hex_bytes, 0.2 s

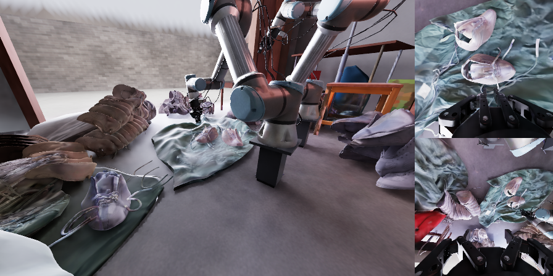R 408 -166 1257, -37 88 29, -67 -3 -74, 87. L -73 296 1078, 13 99 8, -55 13 -83, 22. Camera 449, 0 38 93, 100 1 0

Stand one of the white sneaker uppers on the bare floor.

8008008008008008000188C26618717FC83493CBEE
